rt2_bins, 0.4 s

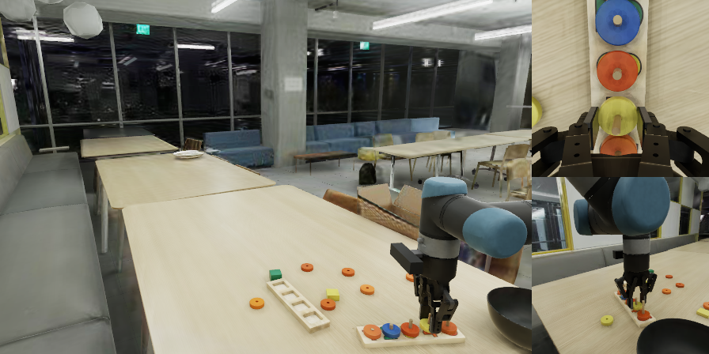R 410 -129 42, 0 0 -100, 76 -65 -1, 33. Camera 188 569 509, 70 -68 -23, -70 -71 -1

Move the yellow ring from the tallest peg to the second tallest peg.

0 128 128 128 128 128 128 238
